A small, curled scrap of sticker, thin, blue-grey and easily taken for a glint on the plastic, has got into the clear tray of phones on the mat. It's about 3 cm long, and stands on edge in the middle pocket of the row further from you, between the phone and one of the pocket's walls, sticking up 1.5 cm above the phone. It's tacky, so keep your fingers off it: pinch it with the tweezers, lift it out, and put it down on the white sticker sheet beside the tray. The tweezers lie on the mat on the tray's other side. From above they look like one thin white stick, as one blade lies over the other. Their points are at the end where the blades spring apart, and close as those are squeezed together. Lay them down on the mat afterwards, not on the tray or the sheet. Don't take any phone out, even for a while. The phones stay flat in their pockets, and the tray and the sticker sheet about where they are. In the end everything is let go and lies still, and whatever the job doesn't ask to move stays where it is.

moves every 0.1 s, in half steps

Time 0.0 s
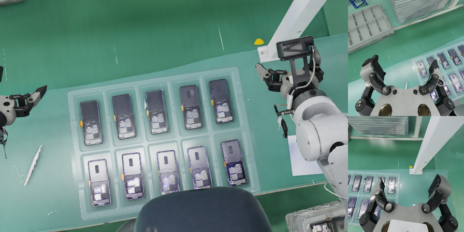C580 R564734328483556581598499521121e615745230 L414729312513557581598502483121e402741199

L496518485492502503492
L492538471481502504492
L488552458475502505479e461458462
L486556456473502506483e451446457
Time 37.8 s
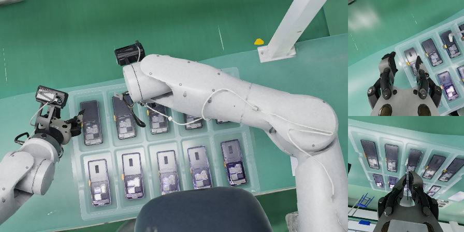C580 R486772310490599506594507534004e565699281 L434775304518570569597499475050e379690208

R564484487
R571482485498502502500
R571482485
R573486486495504503500
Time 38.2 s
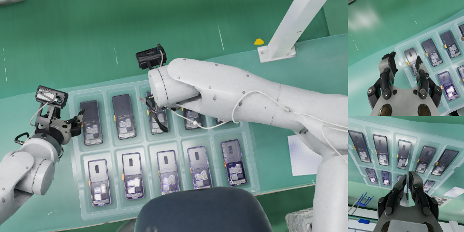C580 R499769307490599505594508533004e580697281 L434775304518570569597499475050e379690208

R573490482495504507500e587488486
R571492483495504507500e585488481
R575494486495502507500
R575498484495502507500
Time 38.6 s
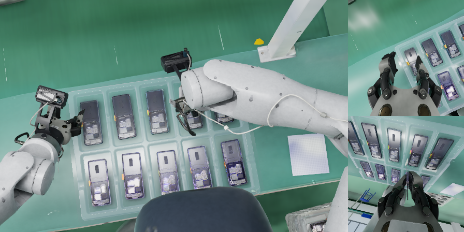C580 R513767303484599502594514532004e595696277 L434775304518570569597499475050e379690208

R573498484495504507500
R573500482493504507500
R575500482493504507500
R573502482493504507500
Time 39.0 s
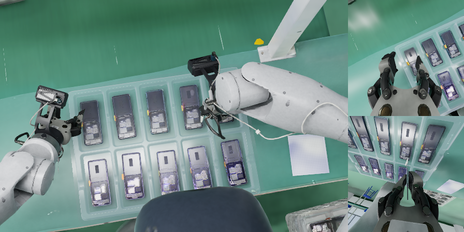C580 R526767300479598498593520530004e610697270 L434775304518570569597499475050e379690208

R571502479493504507500
R573502480493504507500
R573500482493504507500
R573500482493506507500
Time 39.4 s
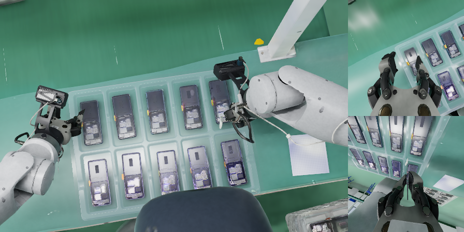C580 R540767296474596495592526528004e622697260 L434775304518570569597499475050e379690208

R573502480495506507500
R571502479495504507500
R574502478493504507500
R576502478493504507500
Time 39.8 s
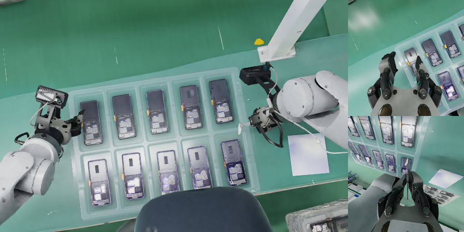C580 R554767293469595492591532526004e632696248 L434775304518570569597499475050e379690208

R573502480493506507500
R573502480493506507500
R575502480493504507500
R573502480493504505500
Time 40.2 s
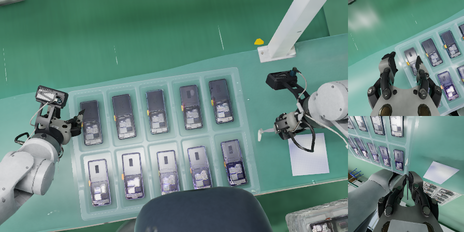C580 R568767289464592488590538523004e638696236 L434775304518570569597499475050e379690208

R573502480493506505500
R573502480493506507500
R573502482493506507500
R573502480493506507500
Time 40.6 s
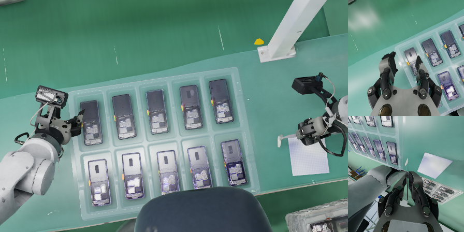C580 R581767285459590486588544520004e641695226 L434775304518570569597499475050e379690208

R575504480493504507500
R573504480493504505500
R571510481493506505500
R571516479493506505500
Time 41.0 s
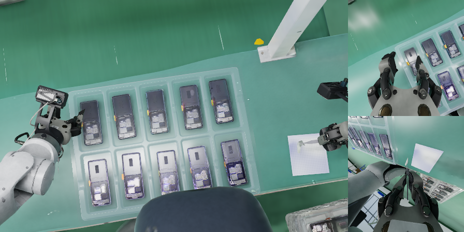C580 R595768282454587483586548517004e642695219 L434775304518570569597499475050e379690208

R569518479494504503500
R546534486
R523548493
R511548491
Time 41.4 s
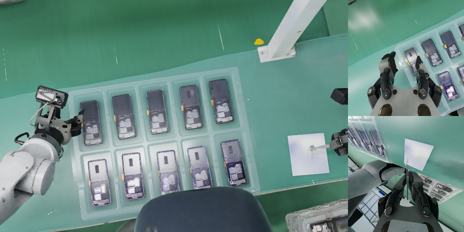C580 R603775280453586482585550515004e642695218 L434775304518570569597499475050e379690208

R509540493
R507532495
R505518497
R503514496
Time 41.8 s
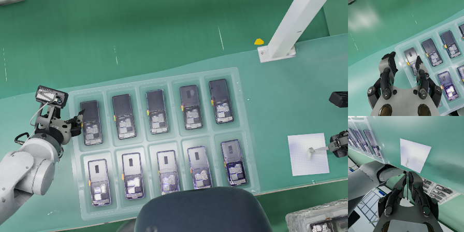C580 R604780279453586482585550515004e642695219 L434775304518570569597499475050e379690208

R500516498
R500514498
R502512498
R502514498
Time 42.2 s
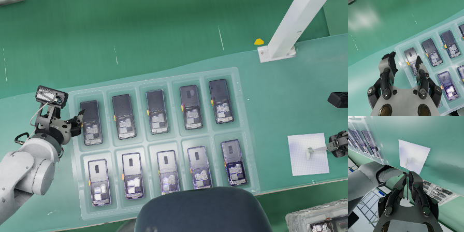C580 R604782279453586482585550515004e642696220 L434775304518570569597499475050e379690208

R500516498
R500514498
R502512498
R502508498
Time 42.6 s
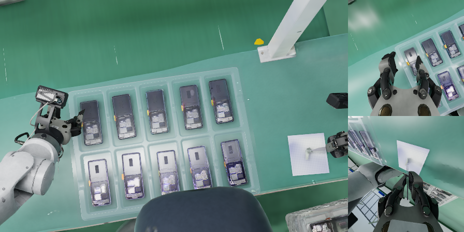C580 R604784279453586482585550515004e642696221 L434775304518570569597499475050e379690208

R500504498
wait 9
R500502500
hold
hold
hold
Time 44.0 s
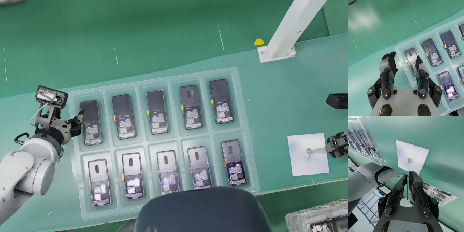C580 R604785279453586481586550515004e642696221 L434775304518570569597499475050e379690208

R500500500500500500514
hold
hold
R500500502500500500494
